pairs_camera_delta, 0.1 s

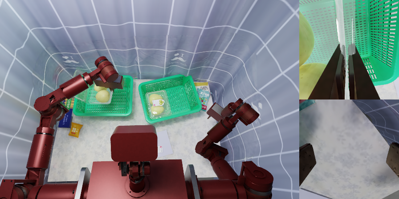R 366 124 1098, -1 37 93, 74 63 -24, 74. L -208 -57 1104, -1 36 93, 99 12 -3, 2. Camera 1187, 2 -35 -94

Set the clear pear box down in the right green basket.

R: position x=-3 y=-3 z=+0 rotation rx=+0.5 ry=-0.9 rz=-2.2 | L: position x=+0 y=+0 z=+0 rotation rx=+0.0 ry=-0.1 rz=-0.1 grip=-2
